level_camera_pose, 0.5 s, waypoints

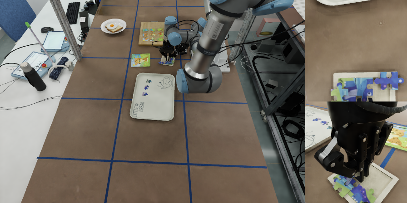R 159 966 1134, -65 64 -40, -53 0 85, 0. L 103 963 1095, -1 100 0, -97 -1 24, 14. Camera 984, -1 81 59, 100 1 0
R540741533435564460447500585000 L526741524499600500403499524014

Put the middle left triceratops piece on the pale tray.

R540741534435564460447500585000 L526742523499600500403499524014
